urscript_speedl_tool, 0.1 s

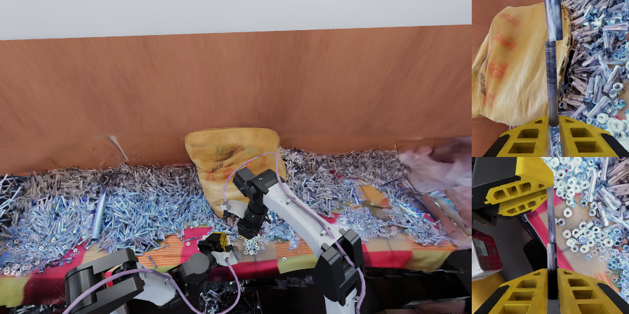R 39 712 333, -21 97 -14, 42 22 88, 8. L -40 768 347, 45 20 87, 40 83 -40, 7. Camera 1189, 1 73 69, 100 -1 0

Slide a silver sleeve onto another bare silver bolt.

speedl(in_tool([-0.005, -0.003, 0.000, 0.00, 0.00, 0.00]), a=5) # right
rq_move(255) # right
speedl(in_tool([0.003, 0.001, 0.000, 0.00, 0.00, 0.00]), a=5) # left
rq_move(255) # left
